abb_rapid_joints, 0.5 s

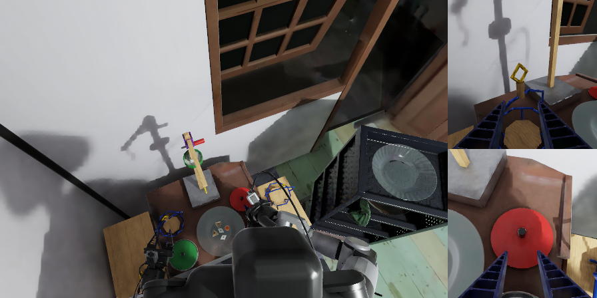R joints -30 -36 62 -90 -3 32 -45, 400 -58 75, 60 41 -69, 57 -82 1, 41. L joints 5 49 -65 -69 -113 76 -75, 272 325 159, 99 -16 1, -16 -99 -1, 45. Camera 48 59 1342, 46 -1 -89, -4 -100 -1
T_ROB_R: MoveAbsJ [-29.6,-36.4,61.8,-90.3,-3.4,32.4,-44.9], vmax, fine, tool0;
T_ROB_R: g_MoveTo 41.2;
T_ROB_L: MoveAbsJ [4.8,49.4,-64.9,-69.4,-113.2,75.9,-75.1], vmax, fine, tool0;
T_ROB_L: g_MoveTo 45.0;

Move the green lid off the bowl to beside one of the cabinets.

T_ROB_R: g_MoveTo 41.7;
T_ROB_L: MoveAbsJ [16.7,63.4,-62.6,-107.3,-89.1,53.0,-42.8], vmax, fine, tool0;
T_ROB_L: g_MoveTo 45.4;
